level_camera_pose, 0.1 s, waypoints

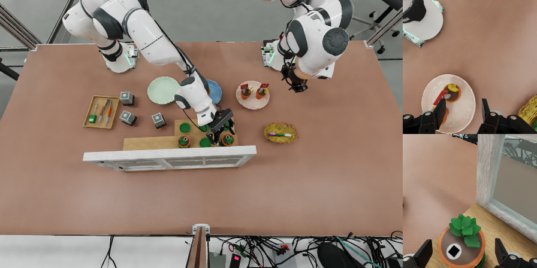R 115 821 255, 53 68 -52, -70 0 -71, 86. L 393 693 495, 11 95 29, 53 19 -83, 54. Camera 935, -2 94 33, 100 2 0
R529705314553568448430500429086 L598673374511595529553519417054

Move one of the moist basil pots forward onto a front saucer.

R529704314553567449430500428086 L598673374512595530553519417054
